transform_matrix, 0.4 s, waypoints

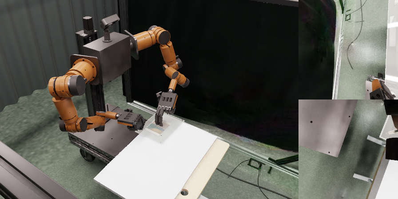R 281 -123 25, 15 18 -97, -93 37 -7, 0, tips -94 -89 131, -88 -94 121, -43 -76 101, -37 -90 42, -19 -109 34. L 339 156 32, -9 41 -91, 72 -61 -35, 151, tips -95 46 167, -185 204 102, -161 228 98, -37 91 43, -18 109 35. Camera 1210 -1358 1351, -46 68 -56, 83 56 0
right matrix: -0.346 -0.927 0.145 0.281 -0.912 0.369 0.180 -0.123 -0.220 -0.070 -0.973 0.025; gripper: 0.000; thumb: -0.094 -0.089 0.131; index: -0.088 -0.094 0.121; middle: -0.043 -0.076 0.101; ring: -0.037 -0.090 0.042; little: -0.019 -0.109 0.034
left matrix: 0.691 0.717 -0.087 0.339 0.680 -0.605 0.413 0.156 0.244 -0.345 -0.906 0.032; gripper: 0.151; thumb: -0.095 0.046 0.167; index: -0.185 0.204 0.102; middle: -0.161 0.228 0.098; ring: -0.037 0.091 0.043; little: -0.018 0.109 0.035

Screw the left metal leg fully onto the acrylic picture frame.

right matrix: -0.531 -0.829 0.177 0.280 -0.818 0.556 0.148 -0.123 -0.222 -0.066 -0.973 0.024; middle: -0.043 -0.076 0.100; ring: -0.037 -0.090 0.043; little: -0.019 -0.110 0.034
left matrix: 0.691 0.717 -0.087 0.339 0.680 -0.605 0.414 0.156 0.244 -0.346 -0.906 0.032; thumb: -0.094 0.046 0.167; index: -0.185 0.204 0.101; middle: -0.161 0.229 0.098
